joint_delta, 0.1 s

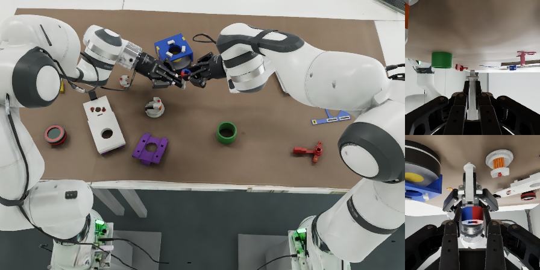R joints 48 5 -9 -126 91 152 69, 473 60 169, 20 78 -59, -96 27 3, 32. L joints 6 21 -22 -120 -65 110 -44, 486 93 99, -26 -88 -39, 96 -27 -1, 11. Camera -181 9 1031, 44 0 -90, 3 -100 2

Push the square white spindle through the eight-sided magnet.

R501520500514501503500468 L500499499501499499500489
